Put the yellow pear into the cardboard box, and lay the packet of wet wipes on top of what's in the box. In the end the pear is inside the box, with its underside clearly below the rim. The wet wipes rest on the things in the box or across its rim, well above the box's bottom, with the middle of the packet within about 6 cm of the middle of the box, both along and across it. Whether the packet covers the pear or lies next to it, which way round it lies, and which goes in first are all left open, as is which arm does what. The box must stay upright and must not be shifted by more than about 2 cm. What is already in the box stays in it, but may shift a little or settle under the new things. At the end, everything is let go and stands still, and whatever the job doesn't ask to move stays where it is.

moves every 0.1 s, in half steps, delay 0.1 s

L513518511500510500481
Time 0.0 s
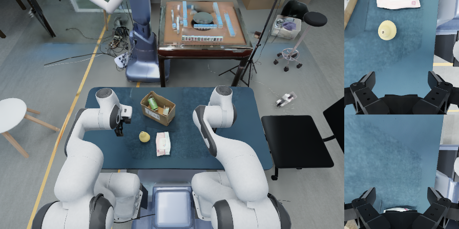C559 R557736370499600499502499400085e558652251 L431739367501600497502497400085e432652251

L529536521500518500481
L544558531500528500483
L553580538498534500500
L555590540496536500500
L555594542496538500500
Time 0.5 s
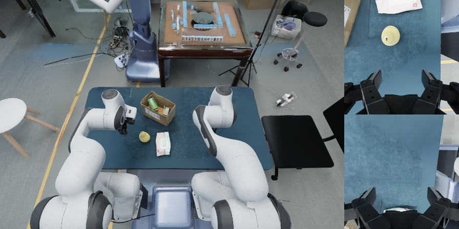C559 R557736370499600499502499400085e558652251 L436744371500600500490500401066e430651255

L555592542496538500500
L555590542496538498500
L551594538496538498500
L546594535496538498500
L540592532496536498500
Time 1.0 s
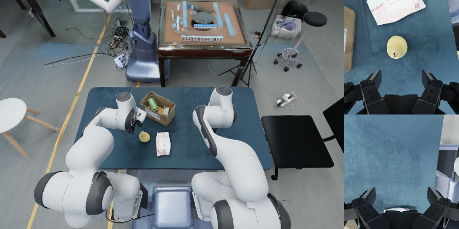C559 R557736370499600499502499400085e558652251 L445756378499600501469501405066e430646269

L529570523496526498500
L518564514496524498500
L511556511498520498500
L509552509498520498500
L507548505498518498500
